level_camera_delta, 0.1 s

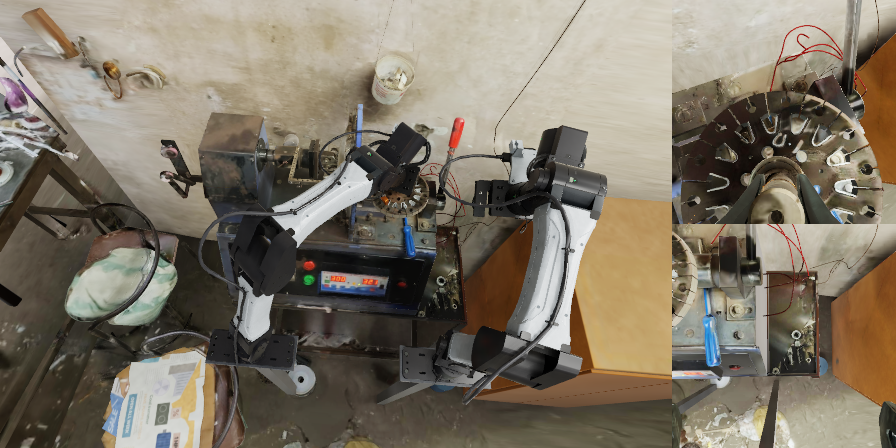R 343 632 396, 4 89 45, 100 0 -8, 98. L 169 724 531, 37 76 53, 88 -11 -46, 16. Camera 1266, 2 88 48, 100 -2 0

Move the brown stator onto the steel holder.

R500500500 L511475517512499489484
